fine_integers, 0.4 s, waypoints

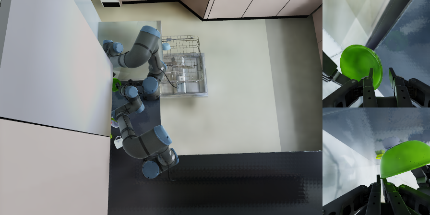R 342 -346 994, 9 92 -37, -99 14 9, 5. L 253 -297 970, 47 -30 -83, -50 69 -53, 32. Camera -76 141 2418, 0 -20 -98, -100 2 0
34165,-34645,99396,-13311,16267,10022,516,25288,-29703,96975,-9108,25480,-6566,3164

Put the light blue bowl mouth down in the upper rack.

34180,-34647,99391,-13309,16265,10019,0,23584,-28556,101123,-9112,25479,-6558,3179
